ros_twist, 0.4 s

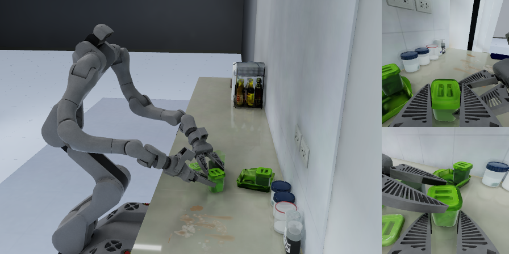R 563 -293 50, 73 42 -54, 50 -87 0, 63. L 585 -268 93, 48 -79 -38, -86 -51 0, 70. Camera 643 -1827 873, -10 93 -34, 99 11 0

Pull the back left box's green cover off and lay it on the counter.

right_twist: {linear: {x: -0.001, y: 0.002, z: 0.000}, angular: {x: 0.00, y: 0.00, z: 0.00}}
right_gripper: {position: 0.023}
left_twist: {linear: {x: 0.000, y: 0.001, z: 0.083}, angular: {x: 0.00, y: 0.00, z: 0.00}}
left_gripper: {position: 0.066}
